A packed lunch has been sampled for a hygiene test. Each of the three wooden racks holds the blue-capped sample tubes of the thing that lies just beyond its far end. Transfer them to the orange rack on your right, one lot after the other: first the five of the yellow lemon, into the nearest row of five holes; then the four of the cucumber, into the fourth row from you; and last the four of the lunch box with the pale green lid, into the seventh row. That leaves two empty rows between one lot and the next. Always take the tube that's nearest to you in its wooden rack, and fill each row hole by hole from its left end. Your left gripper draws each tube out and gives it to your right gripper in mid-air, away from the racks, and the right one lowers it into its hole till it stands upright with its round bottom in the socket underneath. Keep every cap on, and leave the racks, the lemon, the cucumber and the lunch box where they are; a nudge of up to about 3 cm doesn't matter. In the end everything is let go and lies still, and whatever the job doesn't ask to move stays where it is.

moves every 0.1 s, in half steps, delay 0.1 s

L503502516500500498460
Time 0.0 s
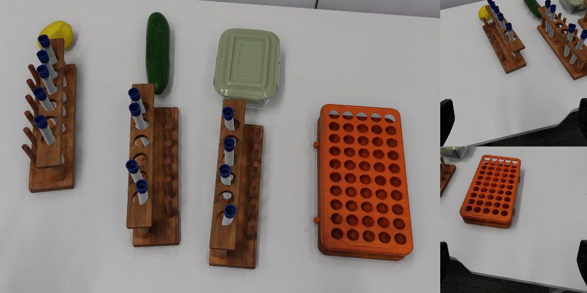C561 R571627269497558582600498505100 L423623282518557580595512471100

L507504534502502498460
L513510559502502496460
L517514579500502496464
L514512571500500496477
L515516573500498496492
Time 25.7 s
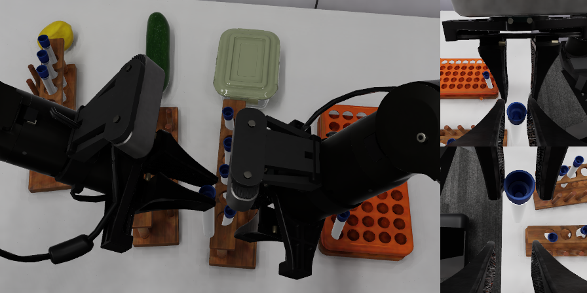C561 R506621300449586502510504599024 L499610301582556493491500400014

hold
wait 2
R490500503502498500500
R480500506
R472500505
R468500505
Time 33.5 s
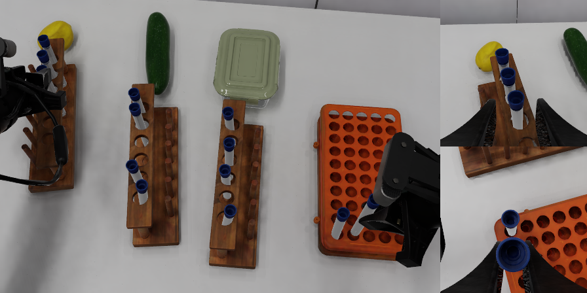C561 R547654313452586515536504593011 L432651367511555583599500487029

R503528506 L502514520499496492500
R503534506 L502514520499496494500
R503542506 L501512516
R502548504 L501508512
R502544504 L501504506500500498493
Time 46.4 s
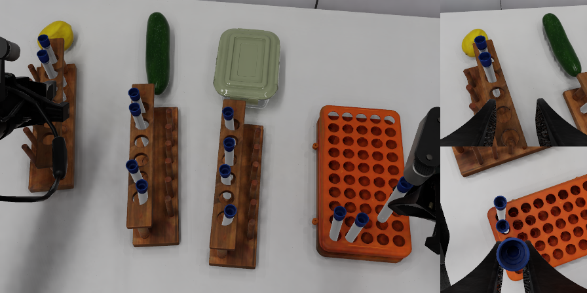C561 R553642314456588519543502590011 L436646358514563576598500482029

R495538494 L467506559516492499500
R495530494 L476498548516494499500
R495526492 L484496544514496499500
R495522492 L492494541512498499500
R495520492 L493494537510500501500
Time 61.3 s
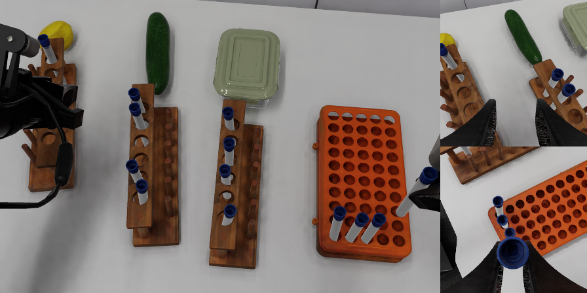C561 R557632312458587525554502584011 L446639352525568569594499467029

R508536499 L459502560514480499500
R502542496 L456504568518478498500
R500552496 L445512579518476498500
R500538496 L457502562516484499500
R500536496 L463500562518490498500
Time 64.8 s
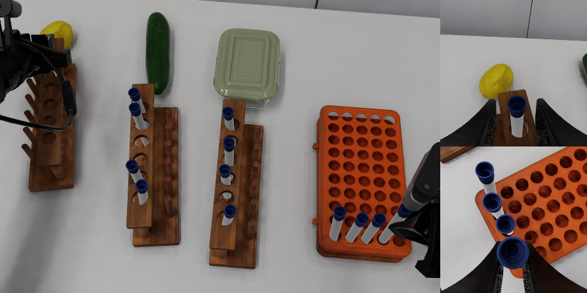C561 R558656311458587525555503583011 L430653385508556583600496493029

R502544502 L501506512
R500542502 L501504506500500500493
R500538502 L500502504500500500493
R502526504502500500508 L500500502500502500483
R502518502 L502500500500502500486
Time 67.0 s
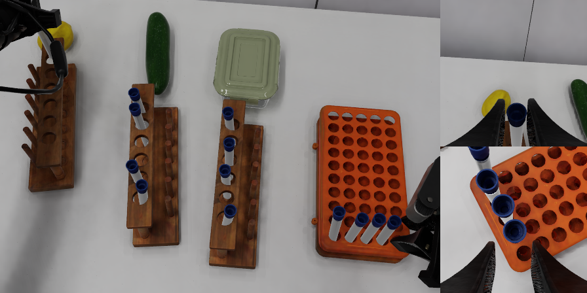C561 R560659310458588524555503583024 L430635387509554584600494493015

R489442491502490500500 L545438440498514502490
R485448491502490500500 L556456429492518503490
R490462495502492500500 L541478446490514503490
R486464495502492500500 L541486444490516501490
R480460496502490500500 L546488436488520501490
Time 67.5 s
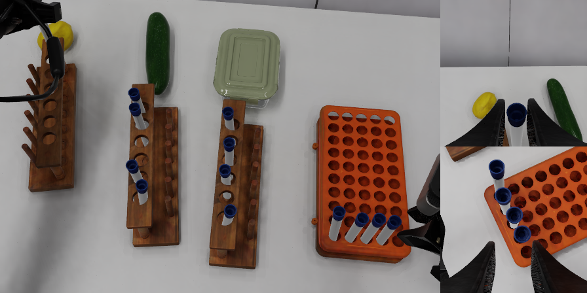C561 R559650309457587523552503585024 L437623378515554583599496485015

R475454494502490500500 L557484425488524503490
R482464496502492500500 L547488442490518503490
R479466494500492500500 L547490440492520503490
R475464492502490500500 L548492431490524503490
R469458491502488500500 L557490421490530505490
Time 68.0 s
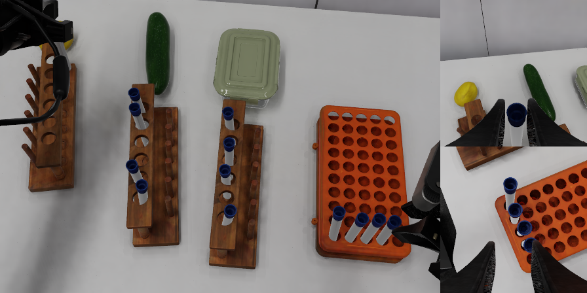C561 R555645308455587521548504588024 L445619368524558578596497473014

R465456491502488500500 L563490418490536503490
R463456491502488500500 L565492416490538503490
R467460491502490500500 L557494425492534503490
R465460489502488500500 L557494423492536503490
R461458487502488500500 L559494418494540503490
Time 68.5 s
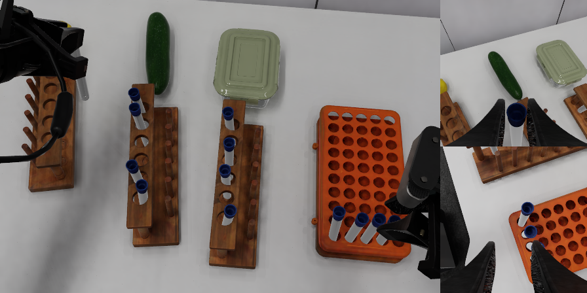C561 R548639307453586518542504591024 L457616354538561569588498453014

R465464489502490500500 L552496429494536503490
R463462489502490500500 L554496427494538503490
R457462490502488500500 L557496423496540500490
R465466491502490500500 L546496434496534500490
R463464489502490500500 L548496429498538500490
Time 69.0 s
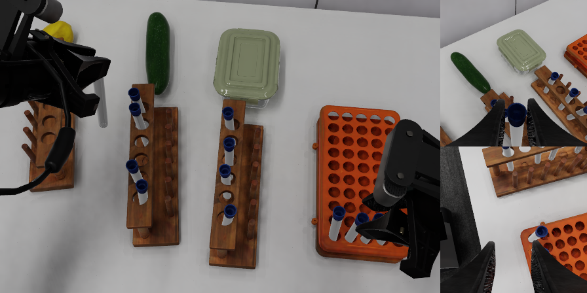C561 R540634305451586514535504594024 L467615343552563557575499433014

R457464488502488500500 L553496423498542500490
R465468489504490500500 L544496436498536498490
R463468489504490500500 L546496432498538498490
R455466488502488500500 L551496425500542496490
R447462487502486500500 L558494412500550496490
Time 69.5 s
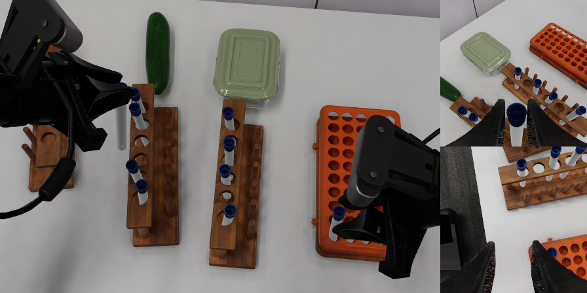C561 R532629304450586511529504596024 L475614333564562545558499418014

R442464485502486500500 L562494408499552494490
R441470487500486500500 L560492408501554492490
R441474487500486500500 L560492408501554490490
R441474489500486500500 L558492408501554488490
R445478489500488500500 L555494415499550488490
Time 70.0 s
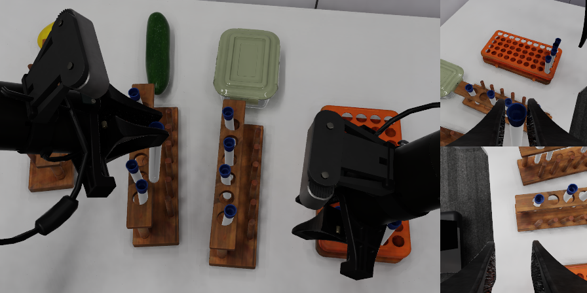C561 R520623301448585507519503598024 L486611319578558524529501404014

R459482494500490500500 L540500432495538490490
R465486495500492500500 L535504441495532492490
R470488497502494500500 L531502447495530492490
R470490499 L530504449495528492490
R474490498502496500500 L526502451493526493490
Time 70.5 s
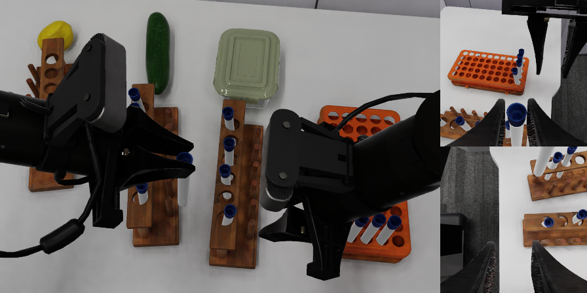C561 R512622300448585503512504599024 L494610309584553508508503400014

R478490502 L520500456493522493490
R484490503 L515502465493518495490
R486490505 L515502467494516497490
R484490505 L515502465494516497490
R482490506 L517500462493518495490
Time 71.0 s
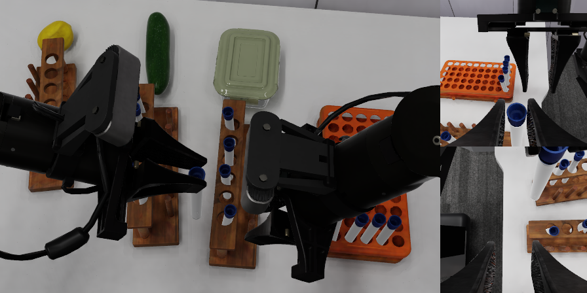C561 R508622299448585501511505599024 L497610306586551501499502400014

R483490508 L517498462493518495490
R487490507 L513500469493516495490
R491490507 L510500473494512497490
R493490507 L506498477496510496490
R495490509 L506498477494508499490
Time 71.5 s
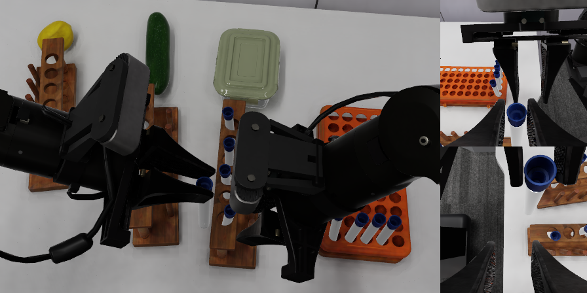C561 R507622299448586501510505599024 L498610303587550496494502400014

R495490509 L506498477494508499490
R497492506 L504498480494508499490
R498496502 L505498484496506498490
L503498490
L502500496
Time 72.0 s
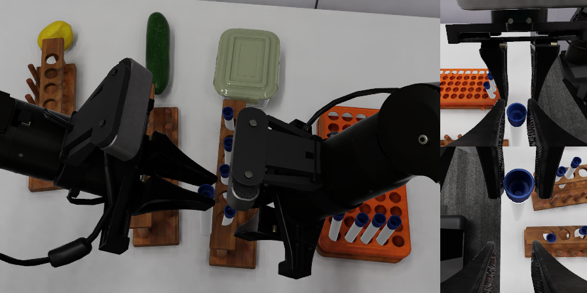C561 R506621300448585503511503599024 L499610301587549493491501400014

hold
hold
hold
R488498501
R478498504
R470498505
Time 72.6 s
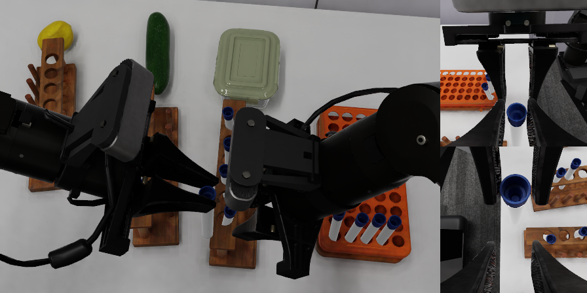C561 R505620300448585503511503599024 L499610301587549492491500400014

R468500505
R468502505
R472502505
R480502502
R486502501
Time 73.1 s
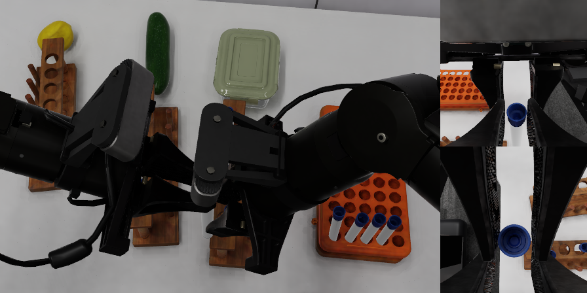C561 R499620301448585503511503599024 L499610301587549492491500400014

R492502503498500498482
R496502502500500498482
R500502500500500500493
hold
hold
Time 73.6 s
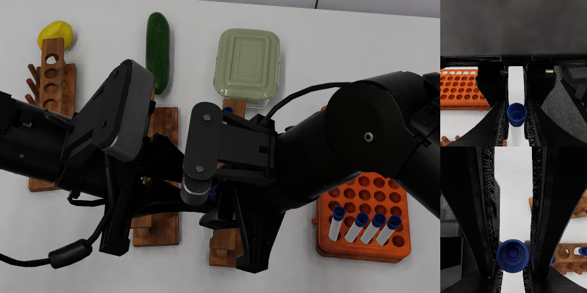C561 R497620301448586503511503599012 L499610301587549492491500400014

hold
L498498500500500500516
L498498500500500500516
L498498500500500500511
R504502498 L496498500
R524502498 L488502501500492504500
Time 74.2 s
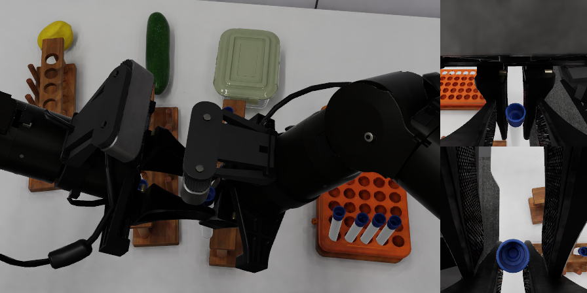C561 R497620301448586503511503599012 L499610301587549492491500400029

R542500496 L480504504501484506500
R566498500500508498490 L472510507501474510500
R582496499498514498490 L467514515503468514500
R580496497498516498490 L469516515503470514500
R584500498498518498490 L469518515503470512500
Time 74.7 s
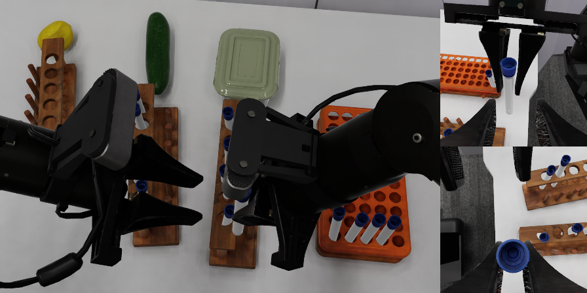C561 R508621303449586507518503598012 L495612300584554500502498400029

R586502500498518498490 L469520515503468512500
R589502502498518496490 L467520517503466512500
R589504502498518496490 L466520519505466510500
R589506502498520498490 L466522521505466508500
R589508504498520498490 L466522521505464506500
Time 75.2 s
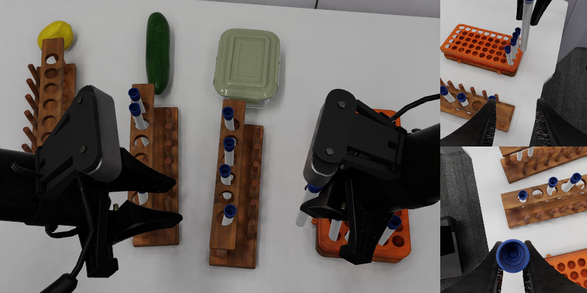C561 R526621305452586515533502594012 L489618302578561516522497403029

R589510504498520498490 L466522521504464504500
R587512504498520498490 L466522523506464501500
R585514504500520498490 L466522523506464499500
R581518505498520498490 L464524525508464497500
R579522505496518498490 L462526528510464495500
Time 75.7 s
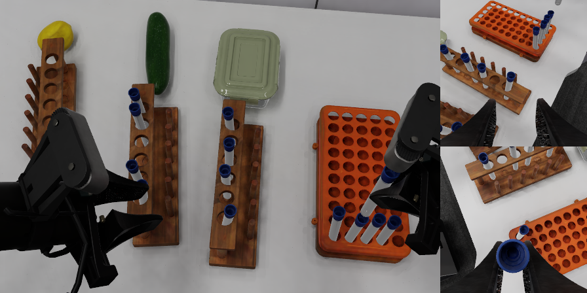C561 R545624309457587524550501587012 L481625304569564533544497410029

R579526505494516501490 L462526528511466493500
R571538506496514500490 L461530530513466493500
R563554504496512500490 L461532532513466491500
R557562507496510500490 L461532534515468491500
R537570507498506500490 L465536539515472491500
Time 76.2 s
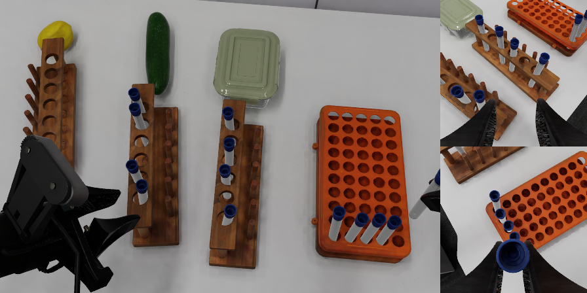C561 R561631310461588528560502580012 L473636308561563549564498423029

R516570505 L472538543515476491500
R504566502 L478536542513482493500
R500556502 L485530535511488493500
R500542502 L492518527509494493500
R500534500 L504508526509496493500
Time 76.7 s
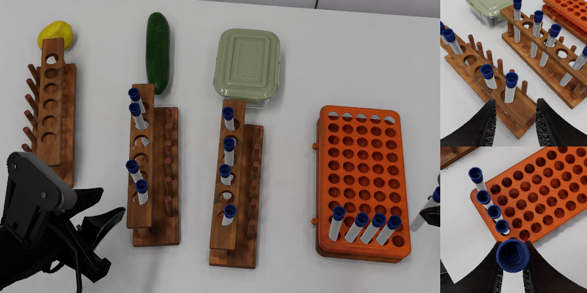C561 R564644311462588528562502578012 L466646314553559561575500434029

R498530498 L512502525507498493500
R498526496 L514500523508500495500
R498524498 L514498521508500495500
R498522498 L514496521508502495500
R496522496 L516492523508502495500
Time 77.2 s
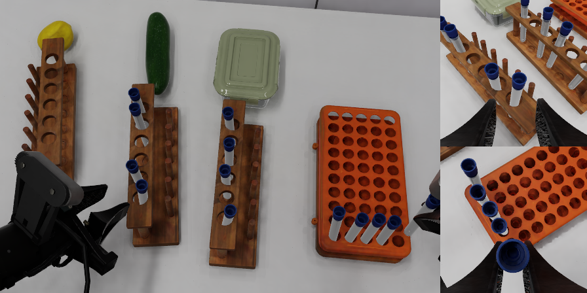C561 R564649312462588529562501578011 L467650317552558562577500436029

R496522496 L518490522508502495500
R496518496 L516488521508502495500
R496512496 L514486517508502495500
R496506496 L511484513508502495500
R495504494 L509482511508502495500
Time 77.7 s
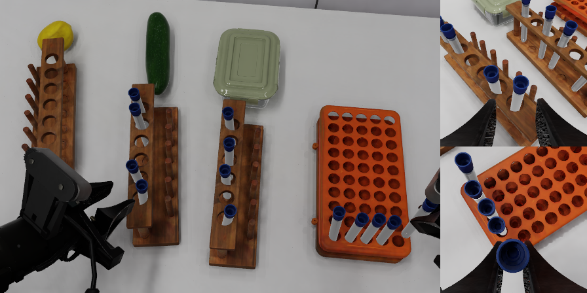C561 R564651312462588529563501578012 L468651319552559562577500436029

R495504494 L509482511508502495500
R495504494 L509482511508502495500
R498502496 L509486509508500495500
L505492506
L502496502
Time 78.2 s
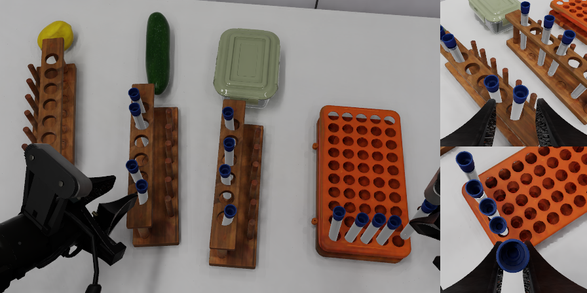C561 R564652312462588529562501578012 L469649320554556563576500435029

hold
hold
hold
hold
hold
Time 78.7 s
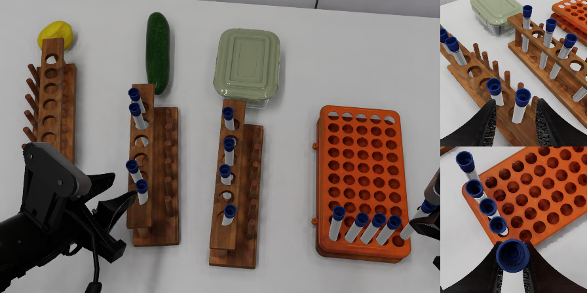C561 R564652312462588529562501578011 L469649321553555564577500436029

hold
R498506498 L510510501502506504500
R496514498 L520518504505508508500
R496520498 L525520510507512509500
R500522502 L525516514509512509500
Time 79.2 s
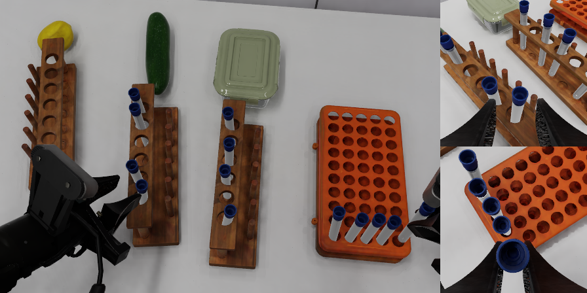C561 R563653311460588528562503579011 L470651321554556563575503434029

R503528506 L522512516507508505500
R505534508 L519508514506506501500
R505540506 L515506513504504502500
R504548502 L513504509
R504542504 L510500505502504500493
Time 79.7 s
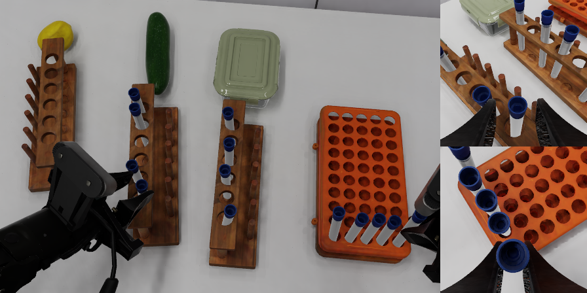C561 R563660311460588528562503578011 L473654324554556563573507432029

R502536504 L508500503502502500493
R505526506502500498508 L506498501502502500482
R504518504 L504498502502502500485
R504510504502500498514 L502498502500502500493
R502504502502502498508 L502498502500502500494
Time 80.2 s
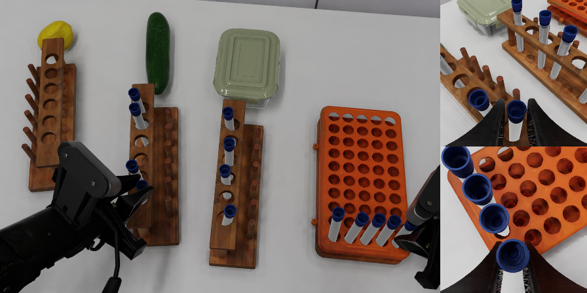C561 R563666311460588528562503579014 L474655324554555563572508431015

R502502502 L502498502500500500494
R504502502
R504500502
R504500502
hold
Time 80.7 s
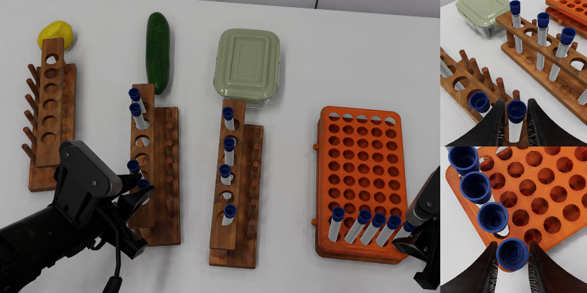C561 R563666311461588528562503578020 L475654324555555563572508431015

R504498502500500498505 L498492500
R502496500500500500505 L498484500
R508482495 L498460500
R513466491 L500436498
R511436485 L498412498
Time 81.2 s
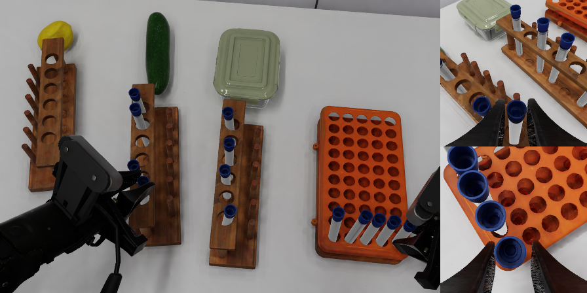C561 R564666311461588529563502578024 L475651325555556563572508431015

R507412483500496500500 L500398496
R484398483500488502500 L503392490498504500490
R466396481500480504500 L509390485498508498490
R444402479501474506500 L516408474494518503490
R456436484498480504500 L517440470494520503490
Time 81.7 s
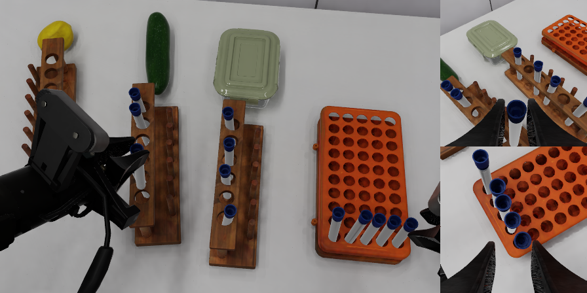C561 R562649308458587527558502582024 L476630325556555562571507430015

R448440485498480502500 L530444457490532505490
R442442485500480502500 L534454455490536505490
R432436484502478502500 L536456453490538505490
R440446485500482504500 L527468461494532503490
R438452485500482504500 L525476464494532503490
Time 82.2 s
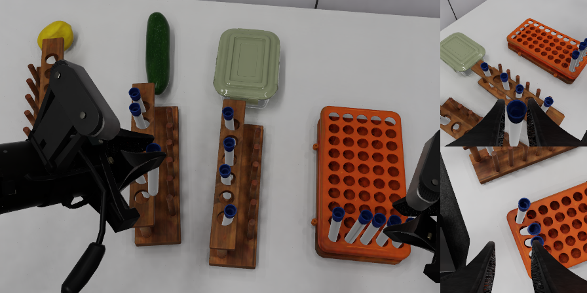C561 R549637306453586521545503589024 L483619317566560545554504416015

R434452486500480502500 L527480463496534502490
R438454485502482502500 L525486468496532500490
R436456486502482502500 L525490468496534500490
R430456486502482502500 L527490467496536498490
R437460488502482502500 L523490470496532498490
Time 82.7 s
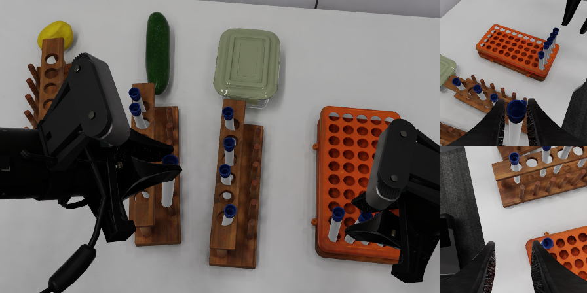C561 R536629303448584515533504594024 L489615311574561529534503406015

R435464488500482502500 L525490468496534496490
R431468488500480502500 L525490466497534494490
R435472490498482502500 L523492468497532494490
R437476492498484502500 L521492470497530492490
R443480493498486502500 L520492474497528492490
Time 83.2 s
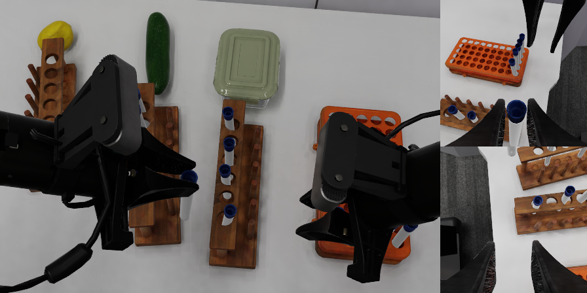C561 R521623301445583509520503598024 L494612306580559511513502401015

R447482495500488502500 L518492476497526492490
R455484496500490502500 L514494477497522492490
R466486499500492500500 L510494481495516492490
R472490501 L509496485495514494490
R476494502 L509496487495512494490
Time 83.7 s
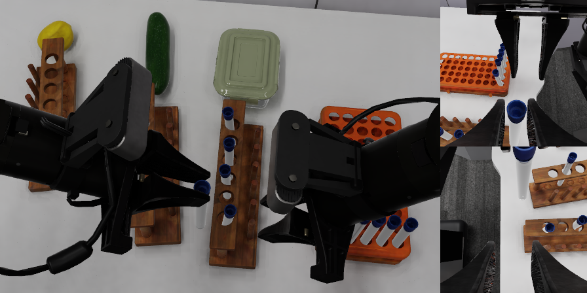C561 R511620299443582504512504599024 L497611303583556500499501400015

R480496504500498500500 L507496487497512494490
R481496508 L507496487497510494490
R483494510 L505496488498508496490
R483492510 L505496490496508496490
R483492510 L505496488496510496490
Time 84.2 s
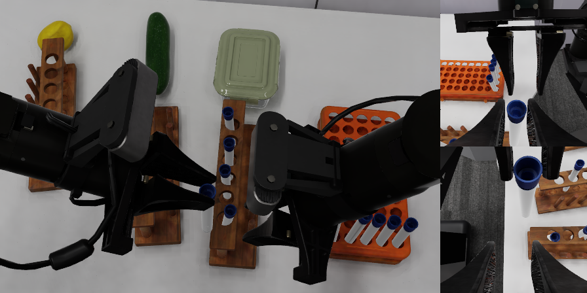C561 R508621299443582501510505599024 L499611302584554495494501400014

R487494509 L505496490496508496490
R491494511 L501496492498506496490
R495494510 L501496494
R497494510 L499498494
R497494510 L499498492
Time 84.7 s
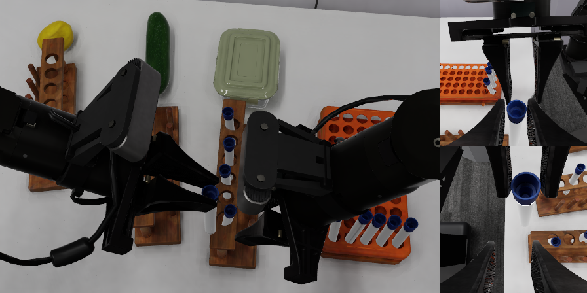C561 R506621299443582501510505599024 L499611301584553493491501400014

R497494510 L499500494
R499496508 L500500496
R498498504
hold
hold
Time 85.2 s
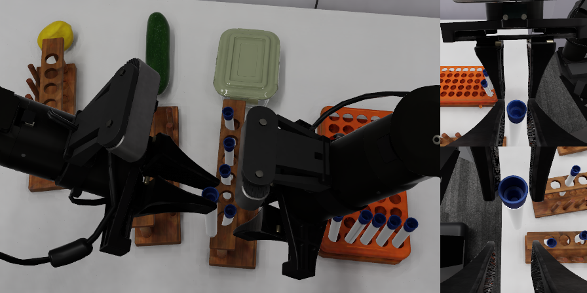C561 R506620300443582503511504599024 L499610300585552491490500401014

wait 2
R492494503504494500500
R484490505508488499500
R476492504508488499500
R472496501504492500500
R470500501
R472500503
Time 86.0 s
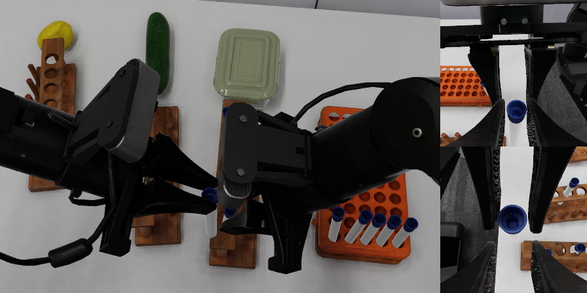C561 R501619301443582503506501600024 L499610300585552491490500401014

R480500502
R486500501
R494500501500500500482
R496500500500500500482
R500500500500500500493
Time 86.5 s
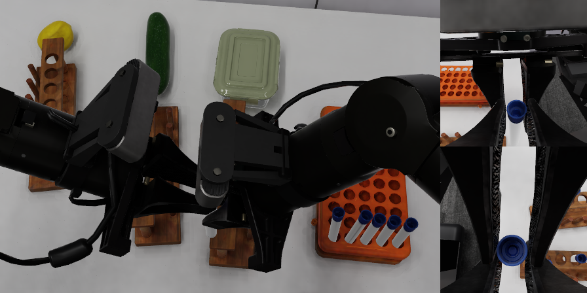C561 R498619301443582502505501600013 L499610300585552491490500401014

hold
hold
hold
L500500500500500500516
L498500500500500500516
L498500500500498500511
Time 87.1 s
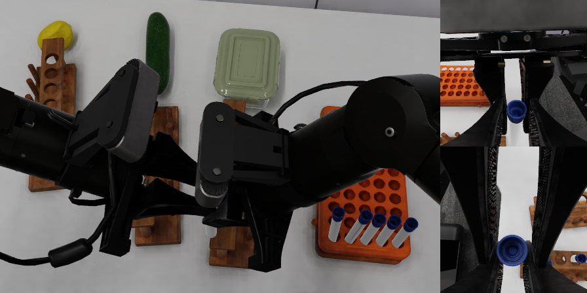C561 R498619301443582502505501600012 L499610300585552491490500401023

R502500500
R518500502 L488502503500490504500
R536500503 L480502506501482506500
R561500511500506498490 L471510513501470510500
R577500513498510498490 L463516517503462514500
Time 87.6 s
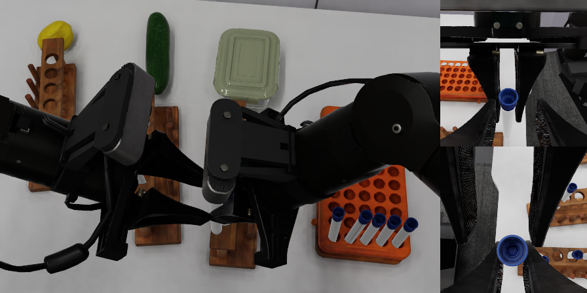C561 R501619303444583504506500600012 L497611300584554494494498400029

R567500508496508498490 L467516517503468512500
R565502512496508500490 L469516517503468510500
R568504520496508500490 L468520519503466508500
R564504520496508500490 L470518519505466508500
R562506524498510500490 L468520523505464506500
